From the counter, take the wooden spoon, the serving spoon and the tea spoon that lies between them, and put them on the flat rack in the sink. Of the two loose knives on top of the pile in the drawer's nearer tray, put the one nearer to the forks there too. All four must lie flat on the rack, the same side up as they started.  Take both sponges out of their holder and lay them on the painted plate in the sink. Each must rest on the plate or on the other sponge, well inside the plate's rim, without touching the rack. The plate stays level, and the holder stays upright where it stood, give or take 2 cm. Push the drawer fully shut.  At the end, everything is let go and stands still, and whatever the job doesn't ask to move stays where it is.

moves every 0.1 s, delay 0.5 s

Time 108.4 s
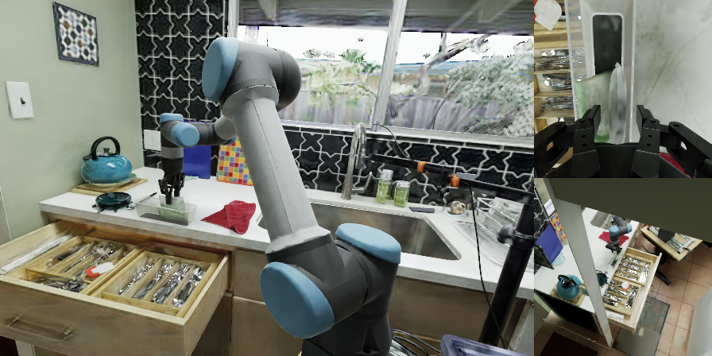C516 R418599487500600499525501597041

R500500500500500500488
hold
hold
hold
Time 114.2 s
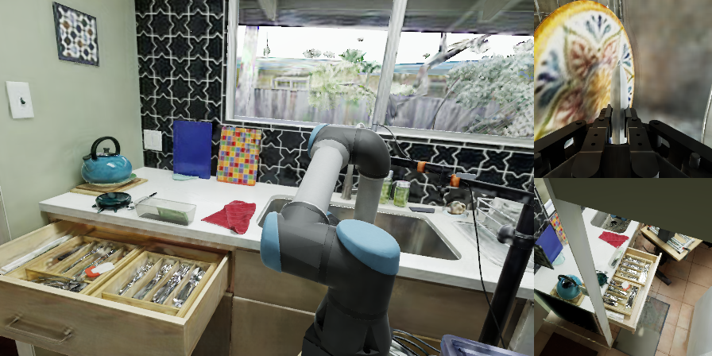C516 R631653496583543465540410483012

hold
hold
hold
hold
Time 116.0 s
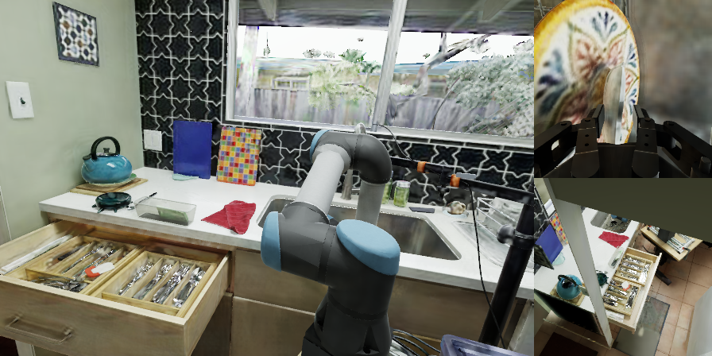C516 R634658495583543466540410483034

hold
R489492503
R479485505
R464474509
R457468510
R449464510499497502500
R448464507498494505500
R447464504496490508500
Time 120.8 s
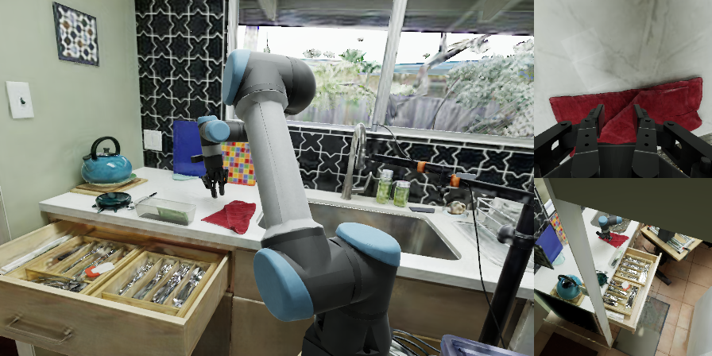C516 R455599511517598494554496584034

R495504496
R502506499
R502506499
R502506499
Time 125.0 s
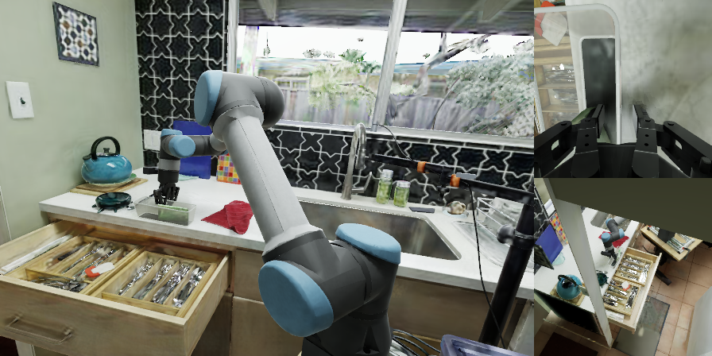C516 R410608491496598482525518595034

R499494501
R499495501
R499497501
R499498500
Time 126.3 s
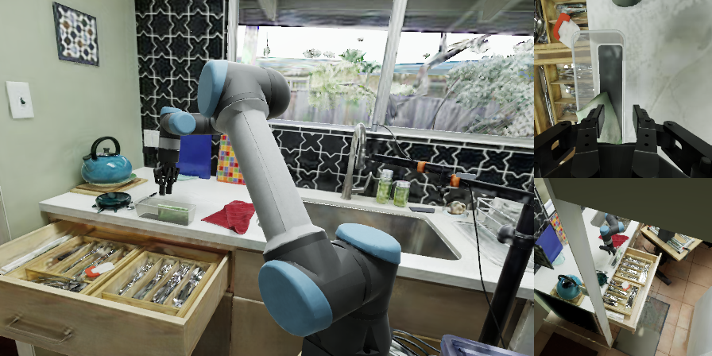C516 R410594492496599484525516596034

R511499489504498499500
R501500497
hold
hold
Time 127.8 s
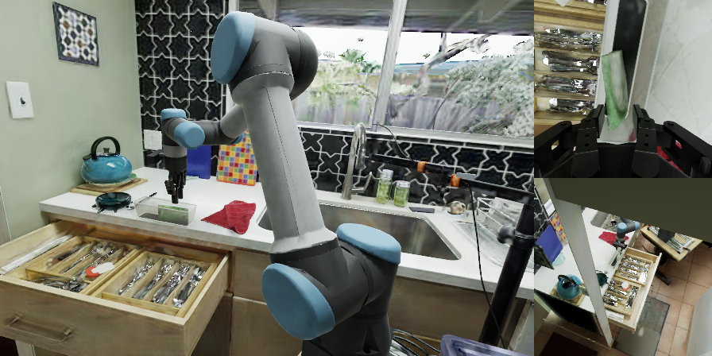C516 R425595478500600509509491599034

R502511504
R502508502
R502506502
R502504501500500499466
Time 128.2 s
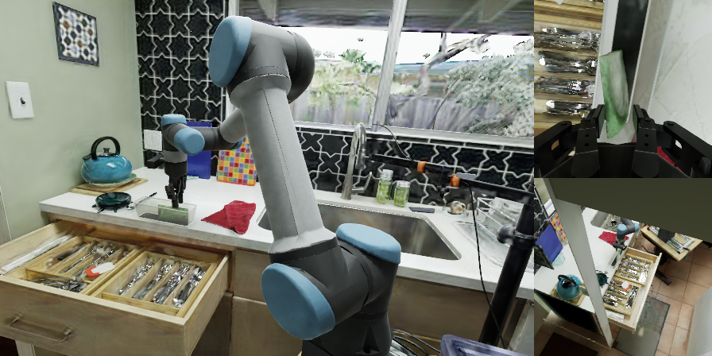C516 R425599479500600509509491599034

R501504501500500499466
R501504501500500499467
R501504501499500500483
R500502500
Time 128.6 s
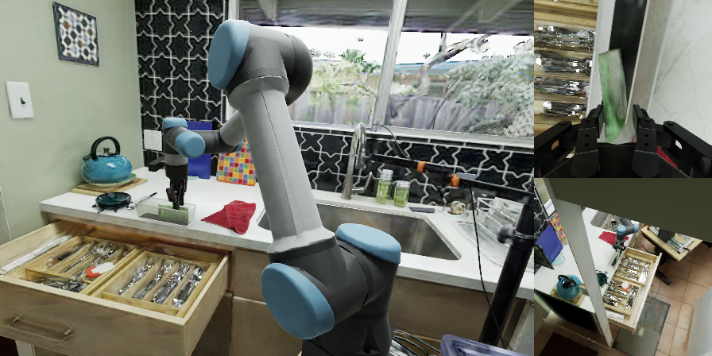C516 R426601480500600509509491599034

R500501500500500500495
R500501500500500500495
hold
hold
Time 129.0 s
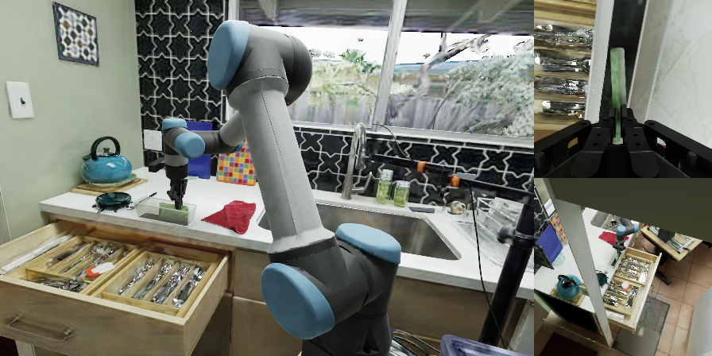C516 R426602480501600509509491599005

hold
hold
R501488499
R501476499
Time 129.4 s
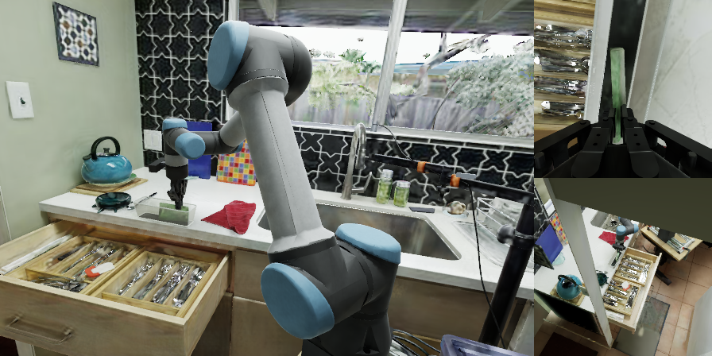C516 R426602480501600509509491599005

R500457500
R500445501
R510440501502503498495
R521442502503505497495
R537451503504509494495
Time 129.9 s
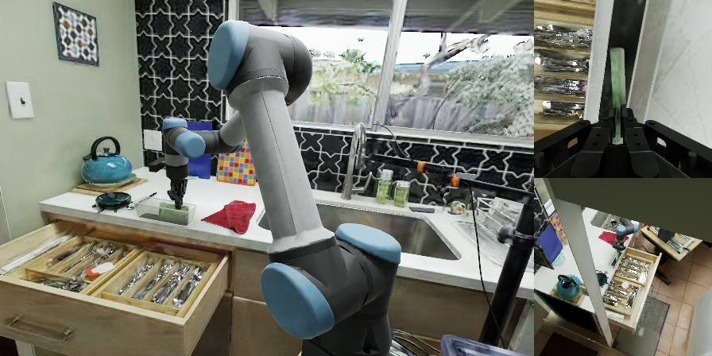C516 R426599480501600508509492599005

R546456504504511494495
R552460504505513492495
R552461504505513493495
R551462503505512492495
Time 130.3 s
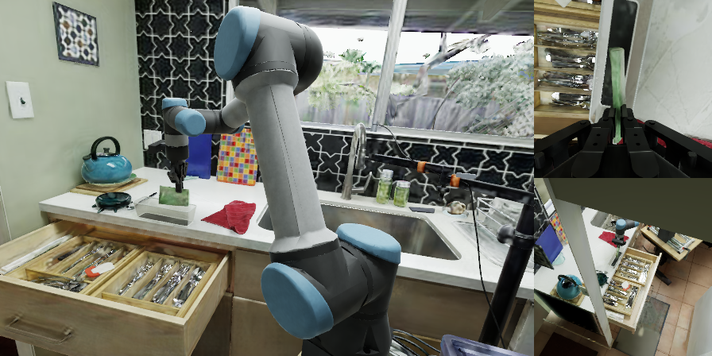C516 R429581480504599509512490599005

R551463502505512493495
R543468502504510493495
R536473501504509495495
R520484500502505497495
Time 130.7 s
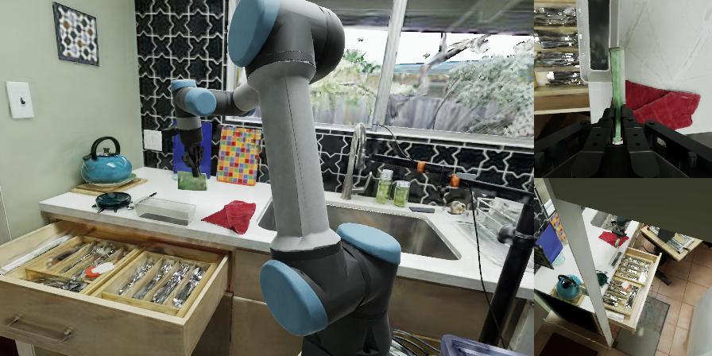C516 R444569482513598513523484596005

R509490499
R502496499
R501497499
R501497499
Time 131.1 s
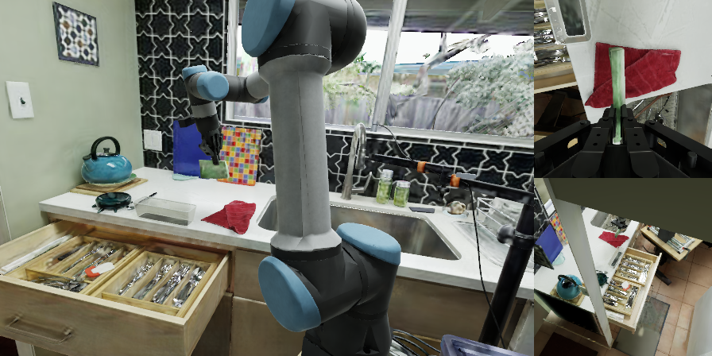C516 R462557483525596516535476591005

R501497499
R501497499
R501498500
hold
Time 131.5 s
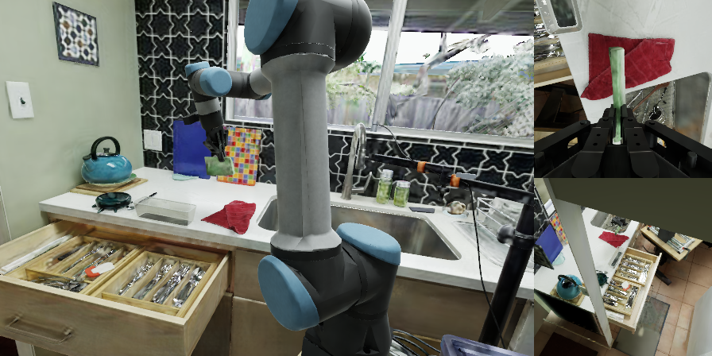C516 R464555483526595516537475590005

hold
hold
hold
R506505508501502499495
R525521529503509496495
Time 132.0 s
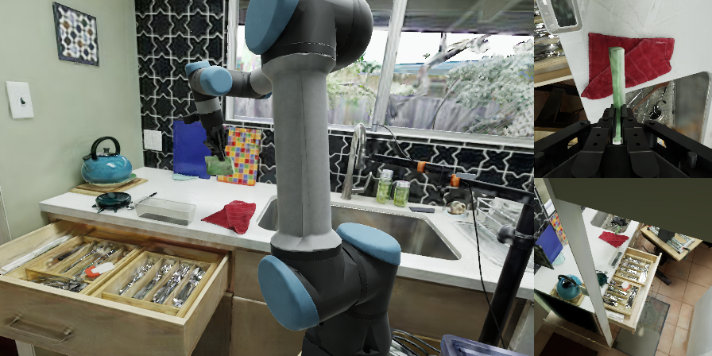C516 R464554483526595516537475590005

R555545558506519492495
R589570582509529487495
R567552558506521491495
R588563558507525488495
R622580559510531484495
R608571550509527486495
R621574534509528484496
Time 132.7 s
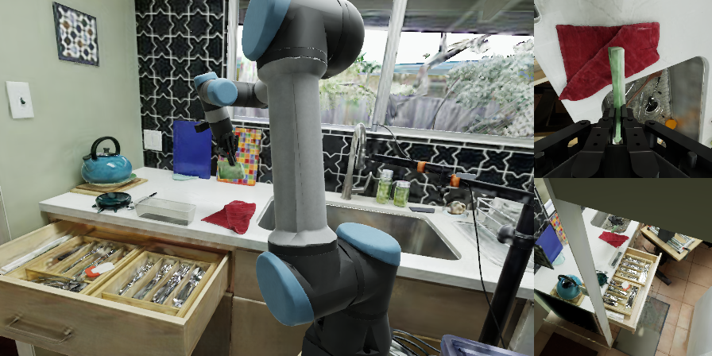C516 R481567500537591516551465579005

R646586518510533481496
R628576513509529483496
R625572490509527482496
R635576470509529479496
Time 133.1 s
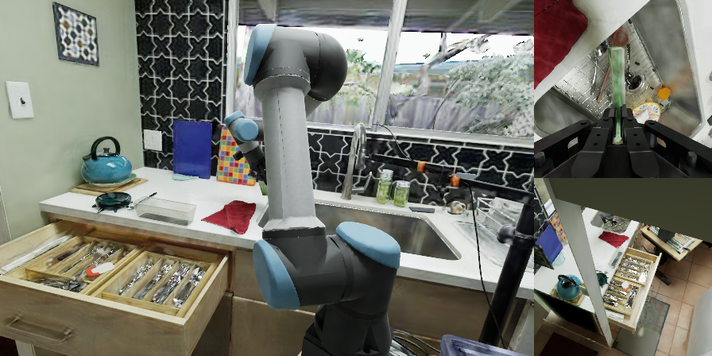C516 R514588519555583510566450557005

R617567471507525482496
R600557458506522484496
R595555445506521483496
R582548450505518485496
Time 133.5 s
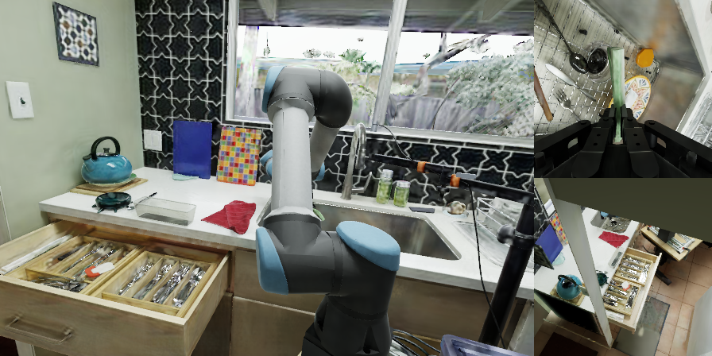C516 R559614526572569496568431525005

R559537453503514487496
R546531457502511489496
R545531456502511489496
R518515479501504495496
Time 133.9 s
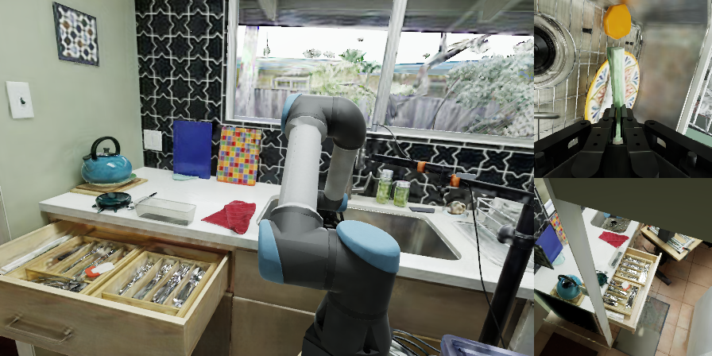C516 R601636514582553477554416499005

R503506493
R499504498
R499504498
R499504499
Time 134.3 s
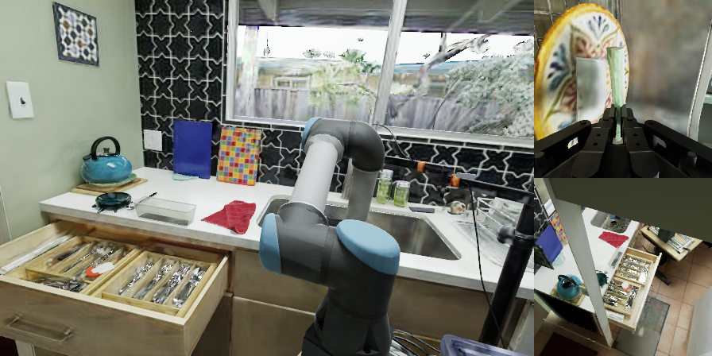C516 R626650496584539463537408486005

R499503499
R500502499
R500501500
hold
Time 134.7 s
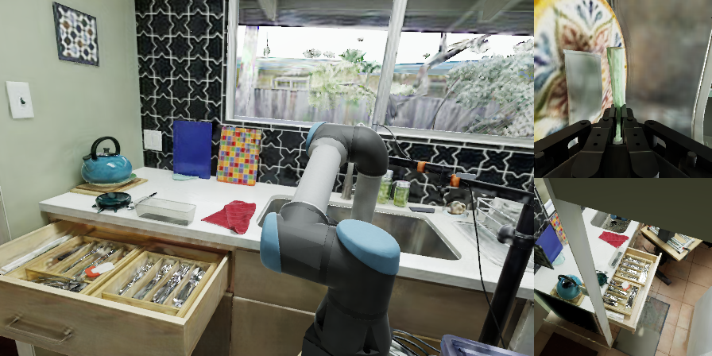C516 R629651493584537461534407485005

hold
hold
R503504499
R507508498
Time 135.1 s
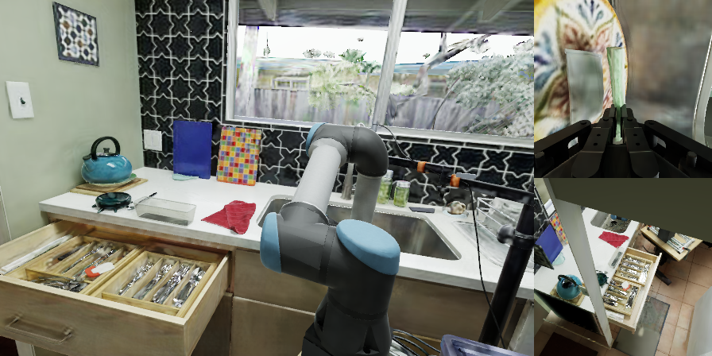C516 R628652493585537462534407485005

R508509498
R508507499
R505504500500501500520
R503501500500501500520
R501500500500500500520
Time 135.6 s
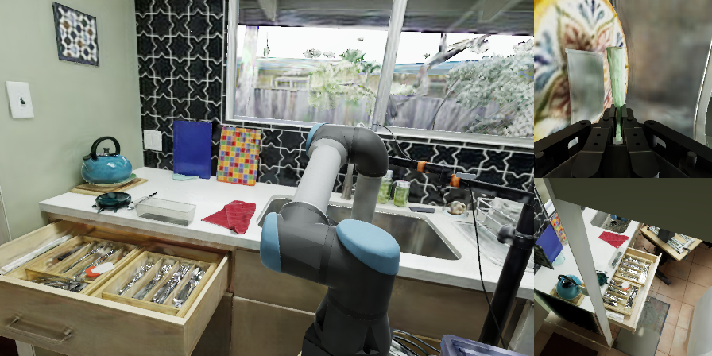C516 R629653492585537462534407485004

R501499500500500500509
hold
hold
R501498501
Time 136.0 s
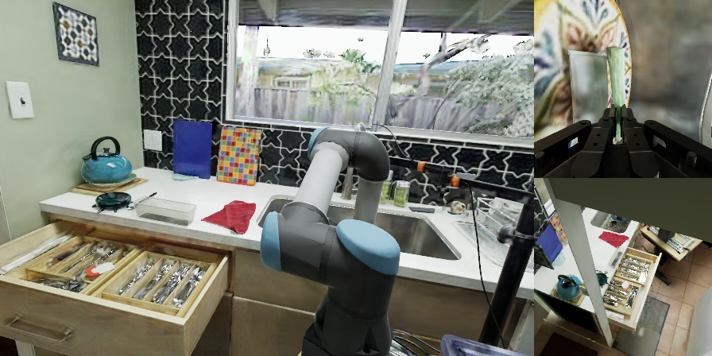C516 R631655492584537461534407485010

R501498501
R501498501
hold
hold
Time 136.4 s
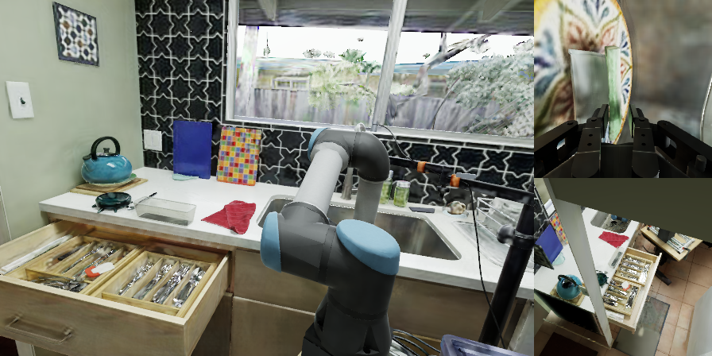C516 R631656492584537461534407485024

R490492503
R480485505
R465475508
R457471509
R450467505503498504500
R449467498506496507500
R450467490509494511496
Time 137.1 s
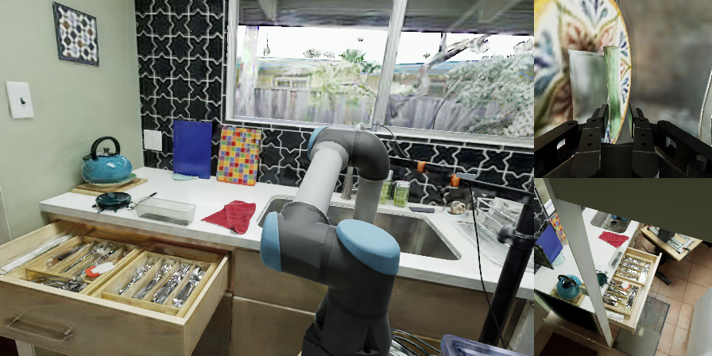C516 R628653492584537461534407485024

R451467487510493512500
R451467485511493514493
R450467485512493514500
R451468485512493514494
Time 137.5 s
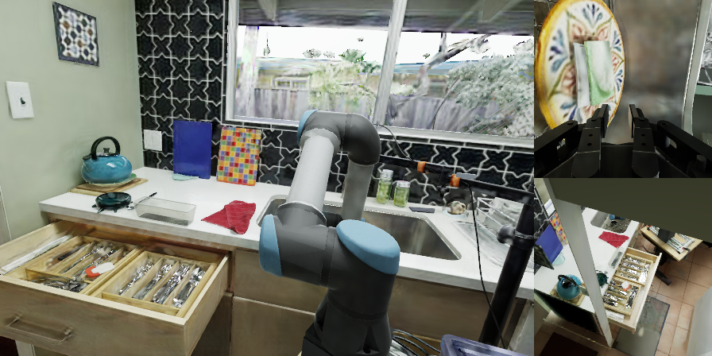C516 R612642494583542464538409482024

R451468485512492513500
R451468485511492513493
R450467484512492513500
R450467484512493514493
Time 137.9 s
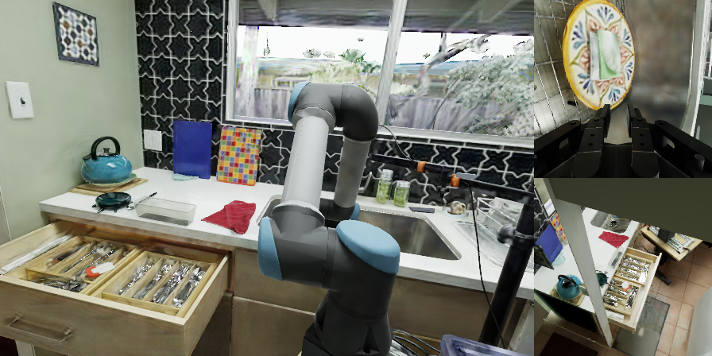C516 R595630489577559477554420474018

R450467484512493514500
R451467485511492514495
R451467485511492513500
R451468485512492513495
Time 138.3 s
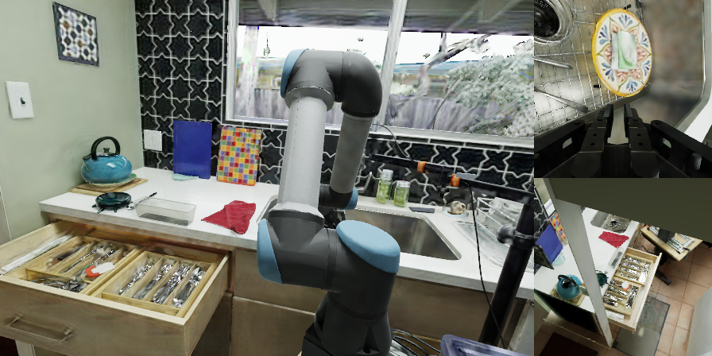C516 R580619484569572492567433469012

R451468484512493513500
R459474486509494512495
R466478488507495510500
R481490493503497505500
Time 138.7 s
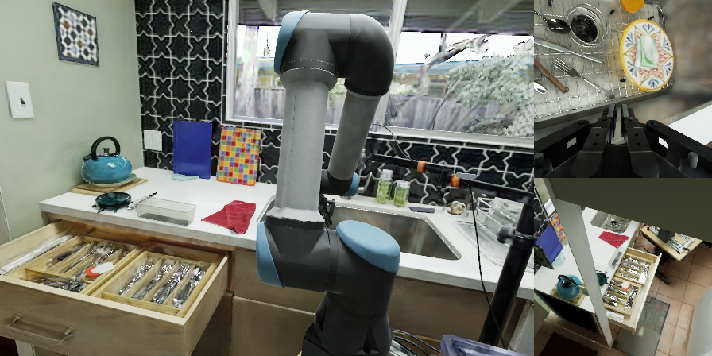C516 R560605478553584512582453467005

R491497495
R498503498
R498503498
R498503498
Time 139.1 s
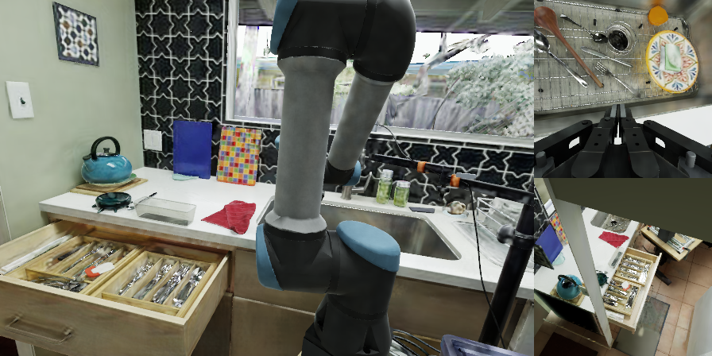C516 R546596473540588525590469468002

R499503498
R499503498
R499502499
R500502499
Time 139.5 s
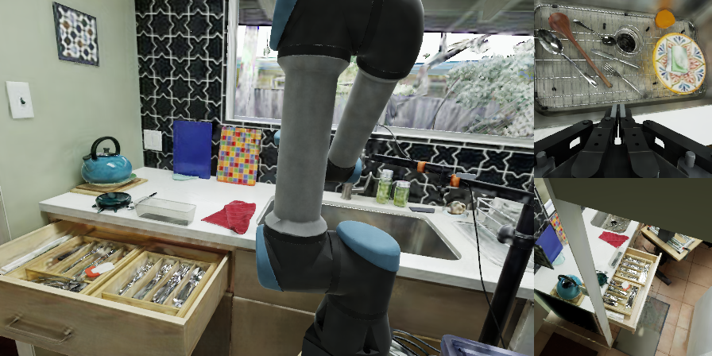C516 R543593472537588528591472469001

hold
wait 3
R497500500
R488502500501500501499
R474504500
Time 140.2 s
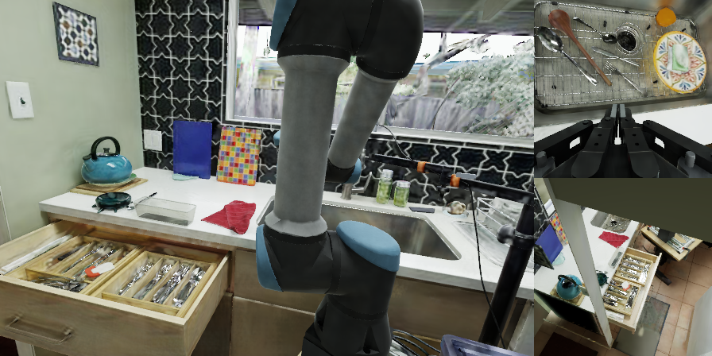C516 R542594472537589528591472470001

R460506499502499502499
R447507496502499503499
R436509491502499504499
R425511486502499504499
R418513479503498503499
R413514470503498503499
R410515460503498503499
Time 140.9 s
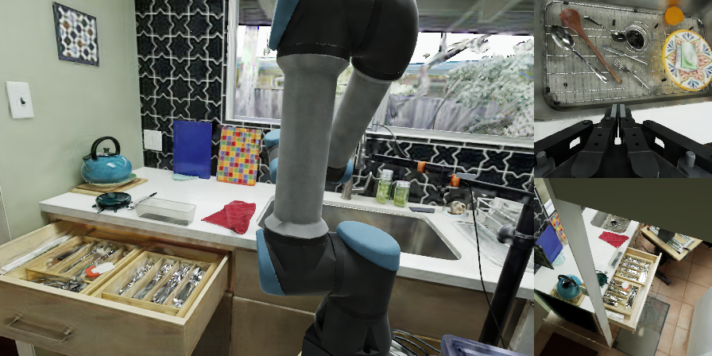C516 R530596471534589529592474470001

R409516450503499504499
R411517440503498504499
R415518431503498504499
R421518423504498504499
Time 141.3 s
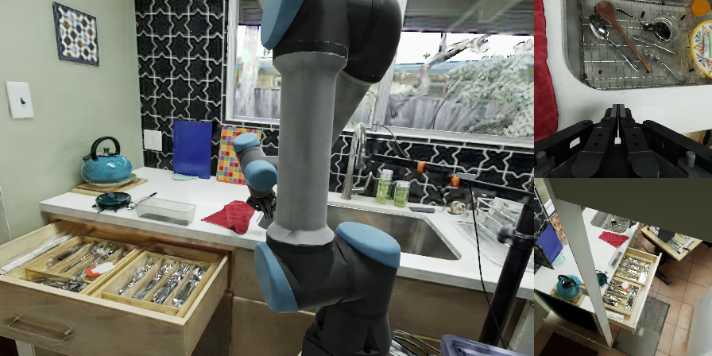C516 R505600465530590532593479471001

R429518417504498504499
R439518414504498504499
R448517413504497503499
R458516415505498503499
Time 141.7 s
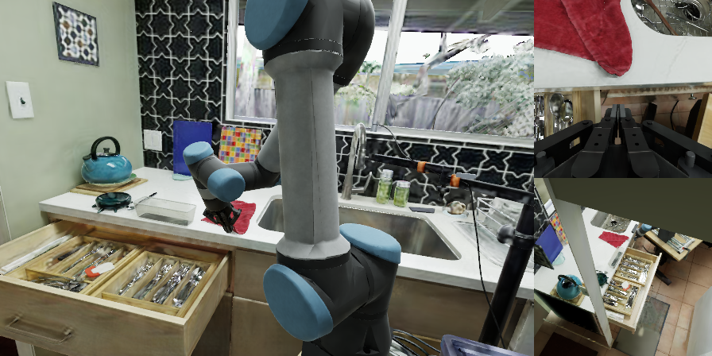C516 R468607443524590537595485473001

R467515418504498504499
R476514425504498504499
R482512434503498503499
R488509447503498502499
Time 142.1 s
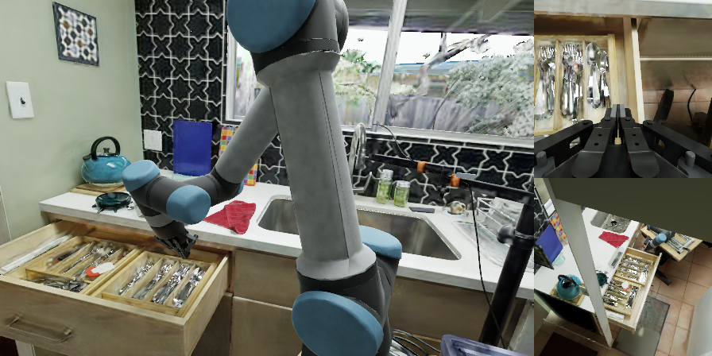C516 R445614412519589542596492474001

R492507460502499502499
R496504476
R498502489
R500500498
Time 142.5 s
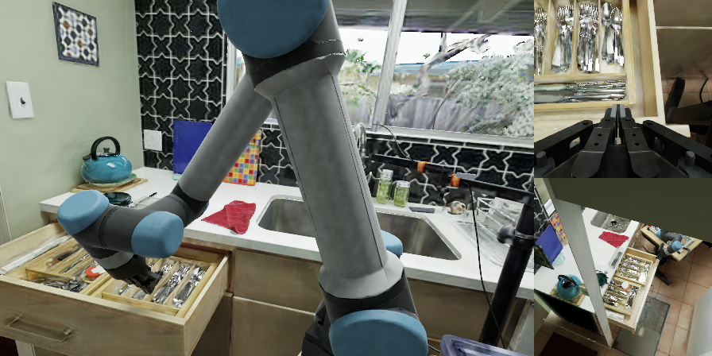C516 R435619387514587546597497476001

hold
hold
hold
R500505501
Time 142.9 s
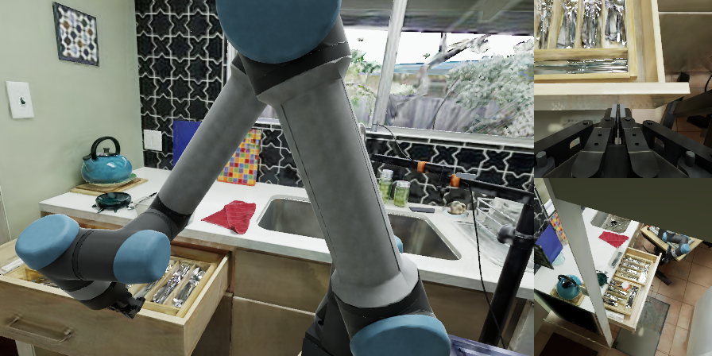C516 R433621373512587549597500478001

R500511502
R500516503
R500516504
R501516504
R501516505
R501515506
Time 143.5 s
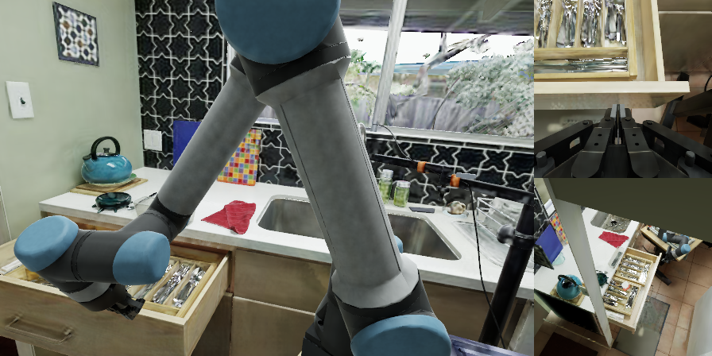C516 R433622373512587549597499478001

R501514507
R501511508
R501509509
R501505510
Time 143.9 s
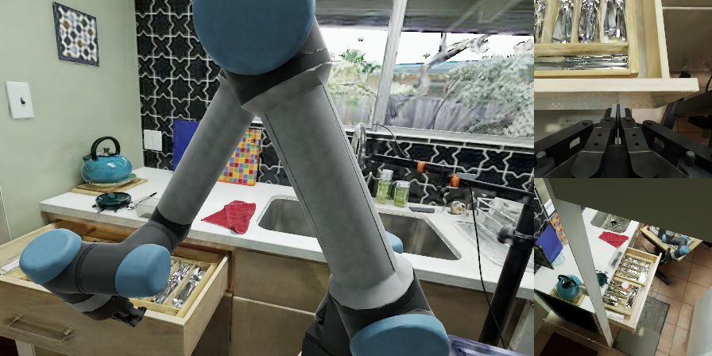C516 R433628374512587549597499478001

R502503509
R502501511
R502501512
R503501515
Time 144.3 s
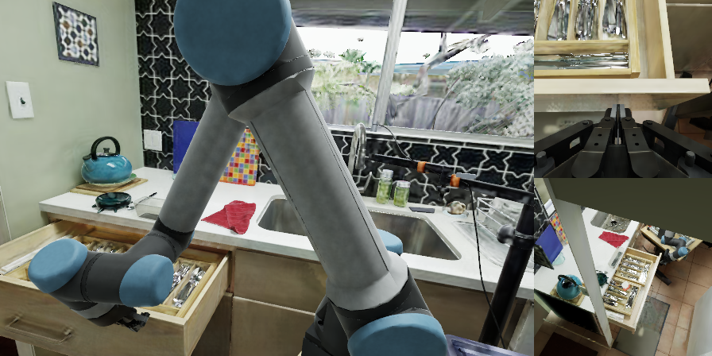C516 R434633376512587549597499478001

R503501516
R504500518
R504500518
R504500518
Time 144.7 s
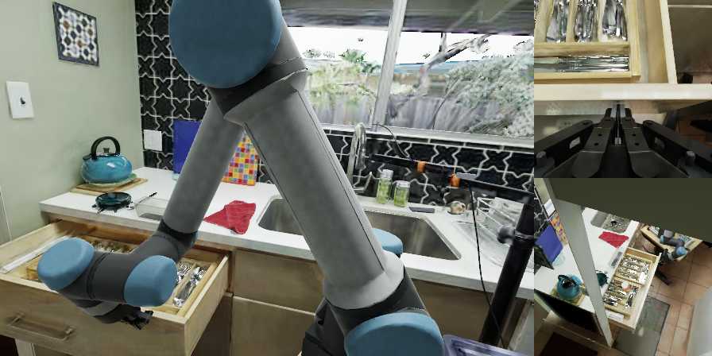C516 R434634380512587549597499478001

R503499517
R503499517
R503500517
R503500517
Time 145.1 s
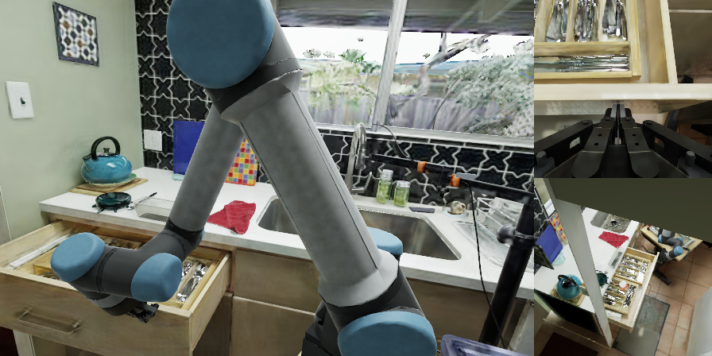C516 R435634385512587549597499478001

R503500517
R503499517
R503499518
R504500517
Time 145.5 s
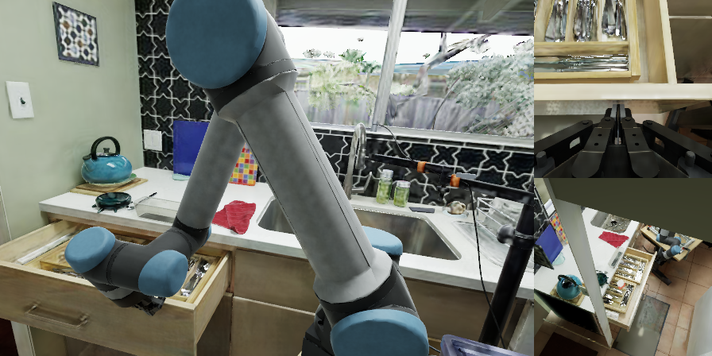C516 R437634391512587548597499478001

R504500517
R503500517
R503500517
R503500517
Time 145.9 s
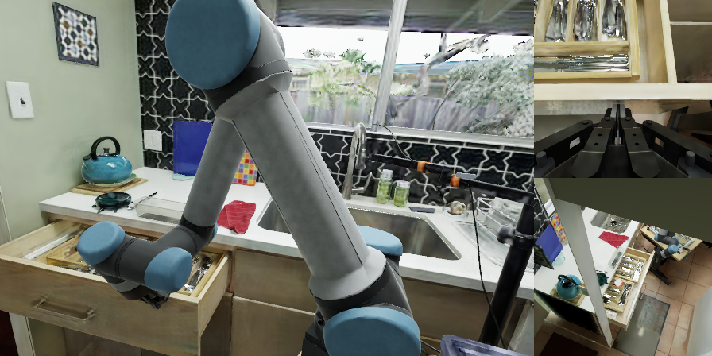C516 R438634397512587549597499478001

R504500516
R503500517
R503500517
R503500517
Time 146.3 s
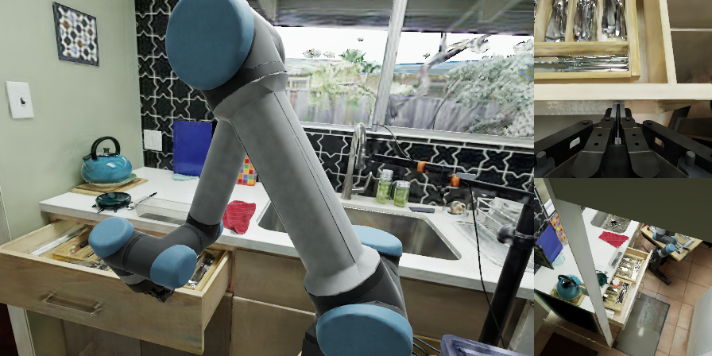C516 R439634402512587549597499478001

R504500517
R504500517
R504500517
R503500516
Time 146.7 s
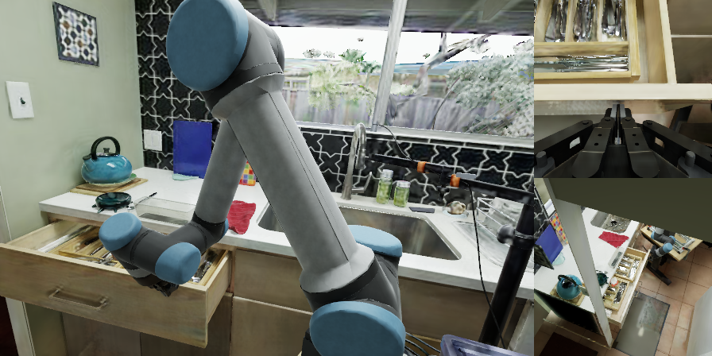C516 R441634408512587549597499478001

R503500516
R504500517
R504500518
R504500518
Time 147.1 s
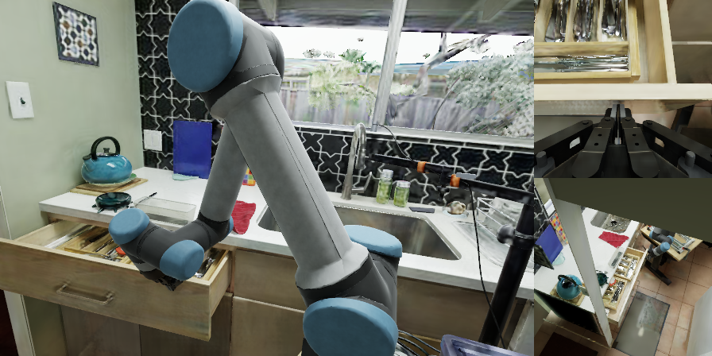C516 R442634414512587549597499478001

R503500517
R503500517
R502500516
R502499517
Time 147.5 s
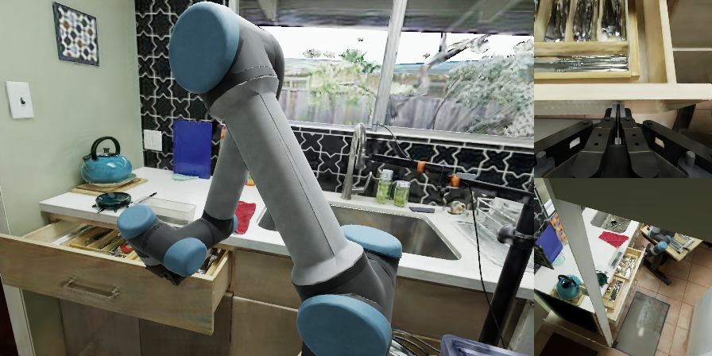C516 R443634419512587549597499478001

R502499517
R503499518
R503499518
R503499518
